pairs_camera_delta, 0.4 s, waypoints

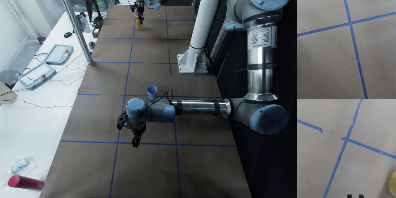R -79 -814 1627, 0 57 82, -32 -78 54, 14. L -49 213 855, 0 60 80, 25 -78 58, 88. Camera 1032, 0 -57 -82

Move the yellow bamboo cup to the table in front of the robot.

R: position x=+2 y=-104 z=+71 rotation rx=+0.0 ry=-16.8 rz=-24.1 grip=+22
